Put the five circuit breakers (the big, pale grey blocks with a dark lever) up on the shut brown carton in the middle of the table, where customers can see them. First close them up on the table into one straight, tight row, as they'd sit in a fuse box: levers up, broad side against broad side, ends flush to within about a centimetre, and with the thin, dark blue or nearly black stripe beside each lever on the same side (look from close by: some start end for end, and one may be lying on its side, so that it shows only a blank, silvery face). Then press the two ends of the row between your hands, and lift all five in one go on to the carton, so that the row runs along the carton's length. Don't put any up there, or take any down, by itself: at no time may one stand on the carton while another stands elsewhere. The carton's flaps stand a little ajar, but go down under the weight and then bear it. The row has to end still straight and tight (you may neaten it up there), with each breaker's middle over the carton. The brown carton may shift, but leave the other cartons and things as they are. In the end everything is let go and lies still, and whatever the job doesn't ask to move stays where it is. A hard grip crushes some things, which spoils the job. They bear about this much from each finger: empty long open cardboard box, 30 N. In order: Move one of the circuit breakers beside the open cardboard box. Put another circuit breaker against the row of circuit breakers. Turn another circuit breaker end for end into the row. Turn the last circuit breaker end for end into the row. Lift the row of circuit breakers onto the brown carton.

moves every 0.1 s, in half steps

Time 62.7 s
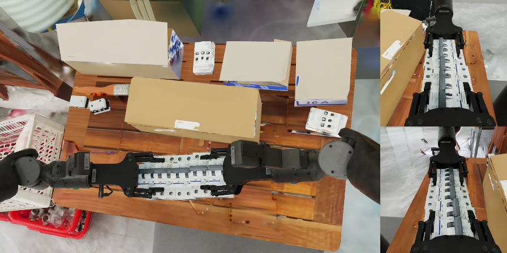C569 R449700280404527500500499600052e546617250 L430699279597526500500500400052e341613250

R490496498 L508498500
R486494497500500504490 L512496499500500496490
R482492497500500506490 L516494499500500494490
R480492497500498508490 L520492499500500492490
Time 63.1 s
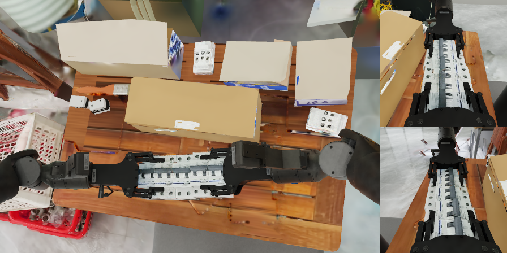C569 R449700280403525500500499600052e546617250 L430699279597525500500500400052e341613250

R478482497500498506490 L520484499500500494490
R478472497 L522474499
R478454497 L522456499
R476436497500498508490 L520438499502502494490e473478485
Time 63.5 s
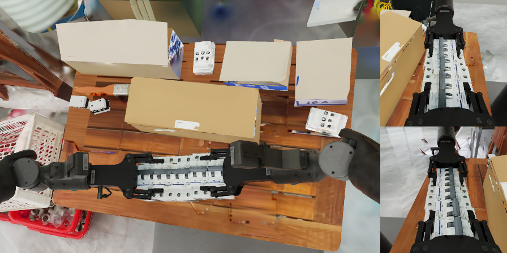C569 R450699279404527500500500600052e547616250 L430698278596526501501498400052e340612250

R476416501502500510490 L518420503504502492490e467468480
R476406499502498508490 L520408503502502492490
R478392501500498508490 L520396503502502492490
R478380503502498508490e543456482 L520382507504502492490
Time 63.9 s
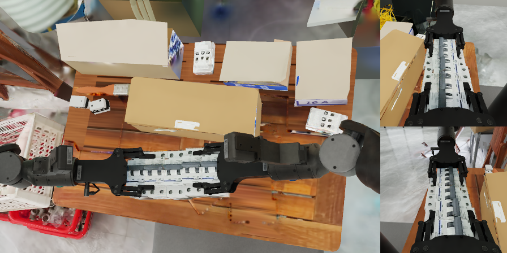C569 R450683279404527500500500600052e556607248 L430683278596527500501498400052e332603246

R481380521504502510490e537460480 L523384525506504492490
R484384539504506510490 L526386545506508490490
R487410555506508508490 L529414563506510492490
R489436561506508508490 L531440569508512492490
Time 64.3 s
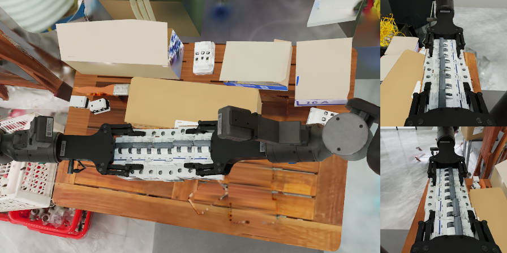C569 R451669287404527506505499600052e562600246 L432668287596526496496499400052e329596247

R491454556504508508490 L531456565508512492490
R491462560506508508490 L533466567506512492490
R489470563506508508490 L531474567506512492490e538532540
R489474555506506506490 L531476557506510494490e536530534
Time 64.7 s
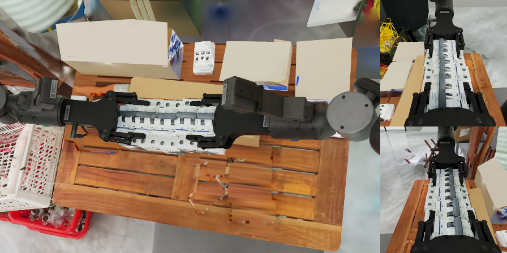C569 R453667299404526513512497599052e561600247 L434666300596526490489502401052e335600254

R488474543506504506490e490512506 L528478545504508492490
R486474535504504506490e492512504 L528478537504508492490
R485476531504504508490 L525480531504506494490
R483476525504502508490 L525480525504506494490
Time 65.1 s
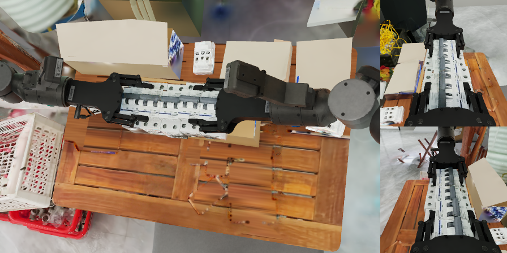C569 R454666306405526517516495599052e560601248 L435666308596526486485503401052e340603259

R483476517502502508490 L523478515504504492490
R483474515504500506490 L523478513504504492490
R483474515504500506490 L523478513502504492490
R483474519504502506490 L525478515502504494490
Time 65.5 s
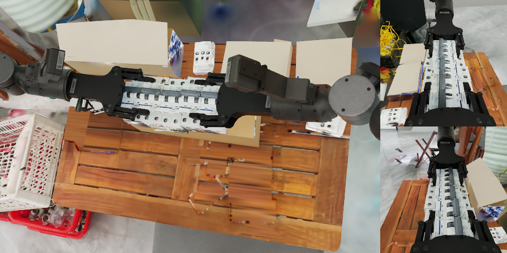C569 R454666308405526518518495598052e559601248 L435666310595526485484503401052e343604261

R483474519504502506490 L523480515502504494490
R483474519504500506490 L523478515504504494490
R483474515502500508490 L523478511504504492490
R480474511502500508490 L522478505502504492490
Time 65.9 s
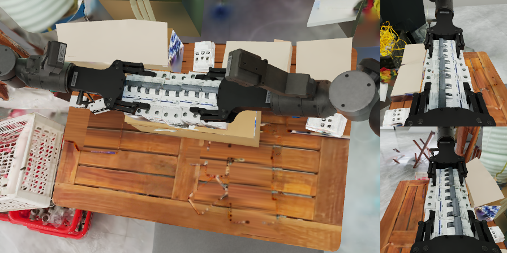C569 R454666310405526520519495598052e559601249 L436666313595526484482504402052e345605263

R480476505504498506490 L522480501502502494490
R480474505504498506490 L522480499502502494490
R480474503504498506490 L522480499502502492490
R480474503502498508490 L520478499502502492490
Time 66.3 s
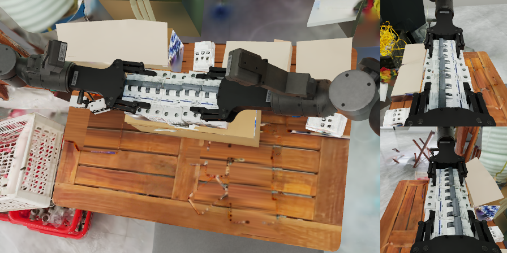C569 R454666310405526520519495598052e559602249 L436666313595526484482503402052e345605263

R480474503502498508490 L520478497502502494490
R480474503504498506490 L522480497502502494490
R480474503504498506490 L520480497502502494490
R480474503502498506490 L520480497502502492490
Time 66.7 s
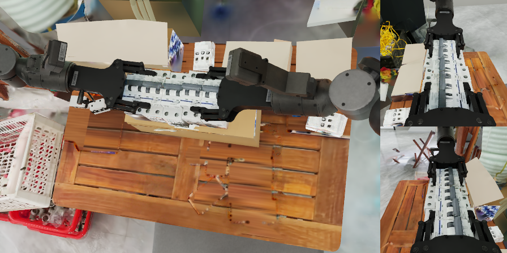C569 R455666311405526519519495598052e559602249 L436666313595526484483504402052e345605263

R480474503502498506490 L520480497502504492490
R480474503504500508490 L520480497502504492490
R480474503504500508490 L522480499502502494490
R480476501502498506490 L522480497502502494490
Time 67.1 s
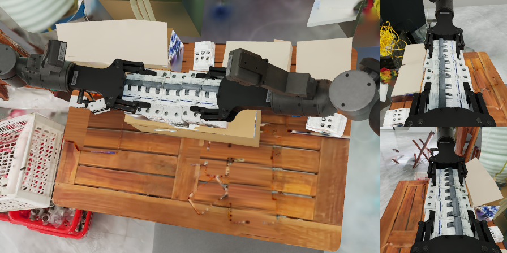C569 R455666311405526520519494598052e559602249 L436666313595526484482504402052e345605263

R480474501502498506490 L522480497502502494490
R480474501502498506490 L520480497502502494490
R478474501502498508490 L520478497502502494490
R480474501504498508490 L520478497502502492490
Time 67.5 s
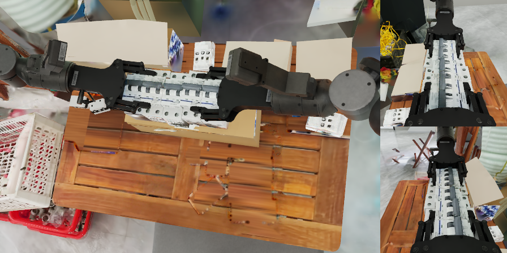C569 R455666311406526520519495598052e559602249 L436666313595526484483503402052e345605263

R480474503504498506490 L520480497502504492490
R480474503502498506490 L520480497502502494490
R480476503502498506490 L522480497502502494490
R480474501502498508490 L520480497502502494490
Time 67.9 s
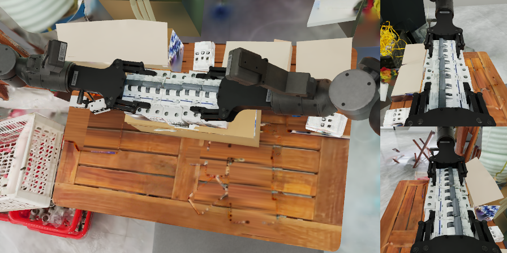C569 R455666311406526520519495598052e559602249 L436666313595526484483504402052e345605263

R480474503504498508490 L520480497502502492490
R480474503504498506490 L520480497502502492490
R480486503502498506490 L520492497502502494490
R478498503502500506490 L520504497502504494490
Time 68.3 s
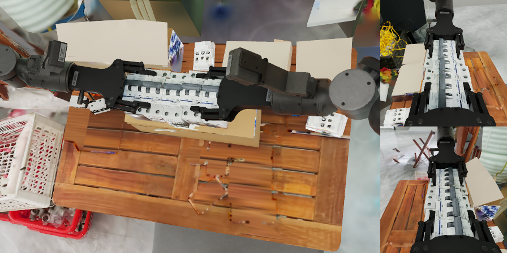C569 R454667311405526520519494598052e558602249 L436666313595526484482504402052e345605263

R480508501502500506490 L522514497502504494490
R480510501502498506490 L522516495500502494490
R480500501502498508490 L522504495500502494490
R482496501502498508490 L520500495502502492490
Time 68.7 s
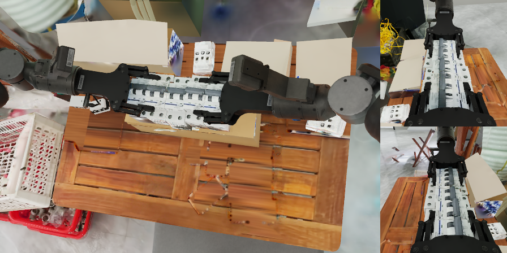C569 R454673311405526520519495598052e556605250 L436672313595526484482504402052e348608264

R484494501502498506490 L518500497502502492490
R486494501502498506490 L516500497500502494490
R488494503504500506490 L514498499502502494490
R488496501 L512502499e515500513
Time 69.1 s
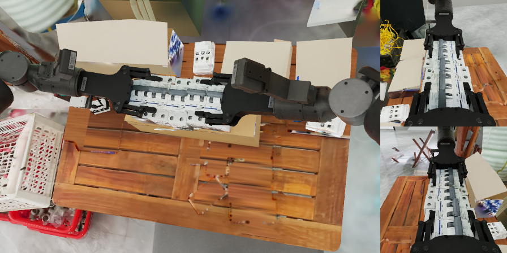C569 R455674310405525520519494598052e555606250 L436674313596524484482505402052e350610265

R490496500 L510502500e513498513
R492496502 L510500502
R494498502 L508500502
R494498500 L508500500
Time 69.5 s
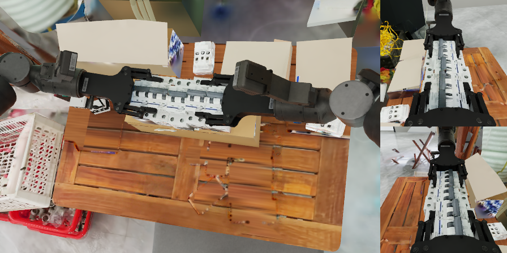C569 R454675311405523520519493598052e554607250 L436675313596523483481505402052e352609266

R492498500 L508498500
R492498500 L508498500
R492498500 L508498500
R492498500 L508498498
R492498500 L508498498
R492498500 L508498500
R494498500 L508498500
R494498500 L508498498
R492498500 L508498498
R492498500 L508498500
R492498500 L508498500
R492498500 L508498498
R494498500500498502521 L508498498500500498522
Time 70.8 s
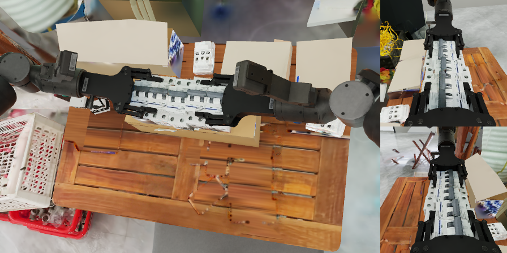C569 R454675311405523520519493598052e554607250 L436675313596523483481505402052e352610266

R494498500500498502521 L508498500500500498522
R492498500500500500518 L508498498500500498519
R492498500 L508498498
R492498498 L508498498
